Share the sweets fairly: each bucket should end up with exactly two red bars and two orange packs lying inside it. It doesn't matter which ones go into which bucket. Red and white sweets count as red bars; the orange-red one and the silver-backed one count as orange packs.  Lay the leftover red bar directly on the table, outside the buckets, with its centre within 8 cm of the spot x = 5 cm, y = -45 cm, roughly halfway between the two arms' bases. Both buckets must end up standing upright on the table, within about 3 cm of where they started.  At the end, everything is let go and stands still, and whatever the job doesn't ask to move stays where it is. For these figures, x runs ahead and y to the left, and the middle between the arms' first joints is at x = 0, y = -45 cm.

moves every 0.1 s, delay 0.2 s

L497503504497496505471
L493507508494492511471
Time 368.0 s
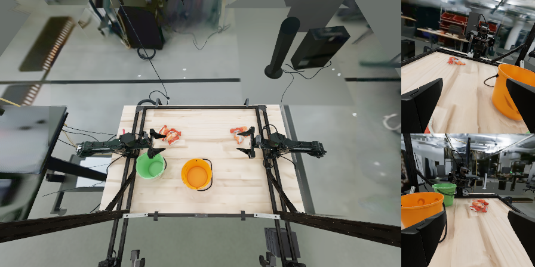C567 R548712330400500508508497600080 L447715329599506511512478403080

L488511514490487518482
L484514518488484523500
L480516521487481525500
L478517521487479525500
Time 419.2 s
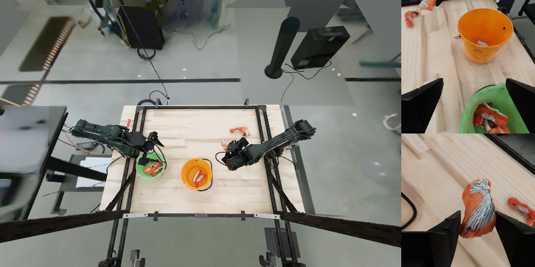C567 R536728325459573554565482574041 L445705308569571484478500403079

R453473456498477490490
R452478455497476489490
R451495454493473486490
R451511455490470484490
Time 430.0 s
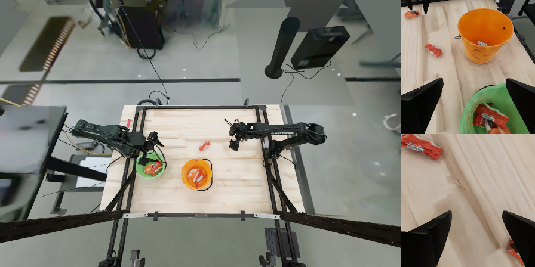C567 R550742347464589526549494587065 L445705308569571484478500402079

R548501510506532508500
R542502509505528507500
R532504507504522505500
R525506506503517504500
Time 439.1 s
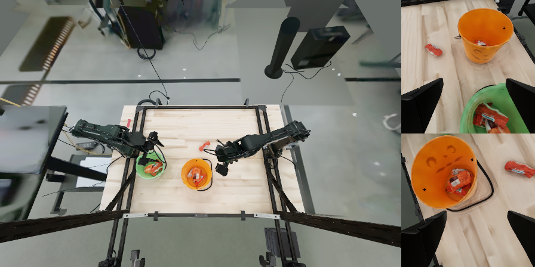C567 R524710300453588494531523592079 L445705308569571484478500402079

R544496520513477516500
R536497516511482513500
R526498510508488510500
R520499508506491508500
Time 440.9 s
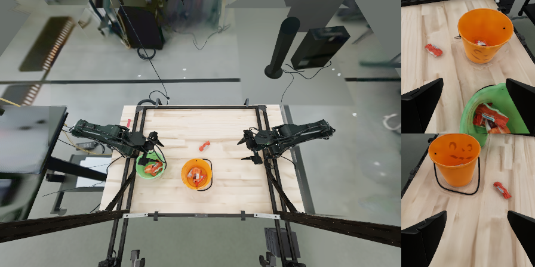C567 R550707312431571486479500598079 L445705308569571484478500402079

hold
hold
hold
hold
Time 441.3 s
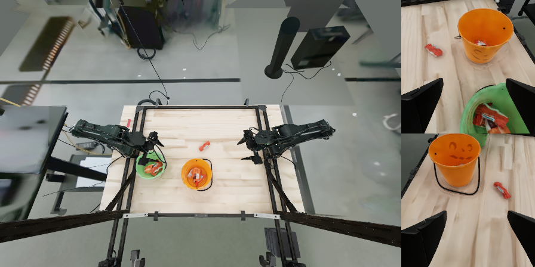C567 R550707312431571486479500598079 L445705308569571484478500402079

hold
hold
hold
hold
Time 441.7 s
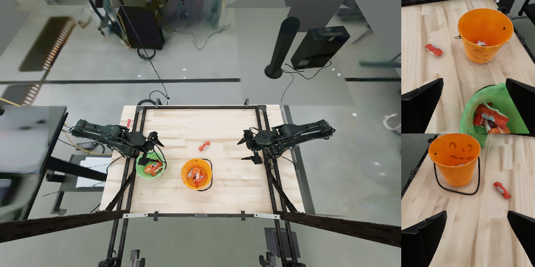C567 R550707312431571486479500598079 L445705308569571484478500402079

done
